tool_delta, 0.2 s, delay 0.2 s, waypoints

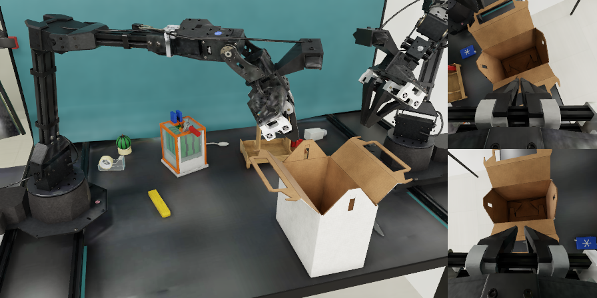R 287 336 712, -52 83 -21, -17 15 97, 11. L 132 335 643, 57 82 7, -9 14 -99, 0. Camera 627, 0 49 87, 100 0 0

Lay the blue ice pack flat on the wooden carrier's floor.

R494519495499502516541 L468483490500500500500
